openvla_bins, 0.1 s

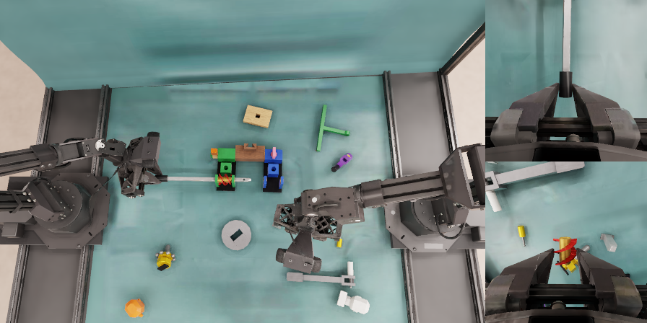R 157 170 939, 12 41 90, -95 -20 22, 30. L -225 43 1018, 53 38 76, -2 90 -44, 17. Camera 1039, -1 -28 -96

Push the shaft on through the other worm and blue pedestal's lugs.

120 113 130 138 131 167 33 128 128 128 128 128 128 44
